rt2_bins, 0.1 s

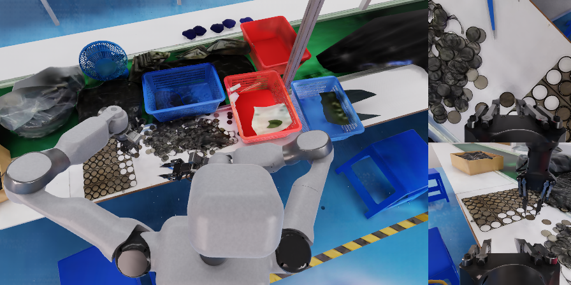R 355 236 79, 10 88 -47, 99 -11 0, 39. L 457 371 36, 0 -1 -100, -88 47 -1, 26. Camera -81 3 1131, 49 0 -87, 1 -100 1

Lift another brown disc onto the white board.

0 128 128 128 128 128 128 139 130 127 123 128 128 128 201
